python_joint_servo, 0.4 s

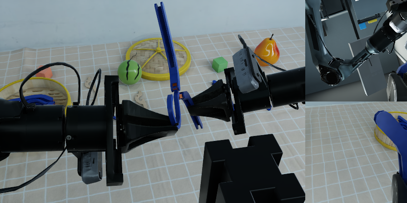R joints 10 80 -49 80 61 -112, 270 -64 236, 21 91 -36, 98 -22 3, 12. L joints -22 64 -47 -87 68 -60, 152 16 330, -2 -99 -13, 94 -6 32, 6. Camera -111 76 647, 70 -11 -71, -16 -99 0
right.servo_j([0.178, 1.398, -0.850, 1.396, 1.067, -1.955])
right.gripper.move(0.012)
left.servo_j([-0.393, 1.121, -0.825, -1.520, 1.181, -1.055])
left.gripper.move(0.006)

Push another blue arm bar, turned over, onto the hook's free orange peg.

right.servo_j([0.184, 1.386, -0.849, 1.408, 1.084, -1.961])
right.gripper.move(0.000)
left.gripper.move(0.000)
